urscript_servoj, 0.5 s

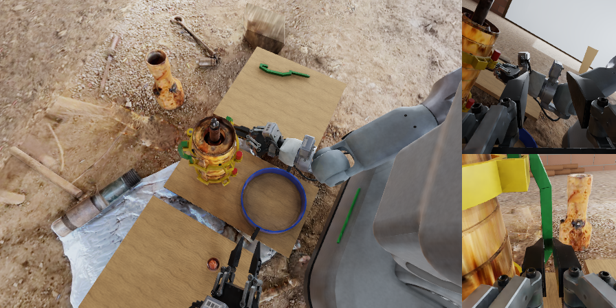R joints -73 69 -21 86 10 21 48, 423 -77 223, 99 2 -14, 3 -100 2, 9. L joints 56 -13 39 -87 -89 -36 75, 234 200 371, 21 -98 6, -86 -15 50, 36. Camera 255 238 917, 18 -32 -93, -87 -49 0
servoj([-1.2695, 1.1977, -0.3719, 1.4946, 0.1759, 0.3739, 0.8303]) # right
rq_move(233) # right
servoj([0.9852, -0.2342, 0.6736, -1.5206, -1.5587, -0.6222, 1.3102]) # left
rq_move(165) # left

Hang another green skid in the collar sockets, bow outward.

servoj([-1.2670, 1.2011, -0.3731, 1.4828, 0.1775, 0.3829, 0.8260]) # right
rq_move(201) # right
